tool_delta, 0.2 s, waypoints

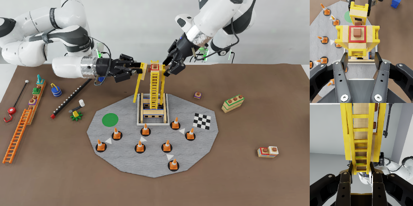R -38 605 608, 99 -11 -10, 10 1 100, 31. L 63 611 613, -50 87 -1, -2 0 100, 56. Camera 890, 3 81 59, 100 -3 0

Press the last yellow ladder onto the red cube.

R500500500500499500469 L505494508499500500480
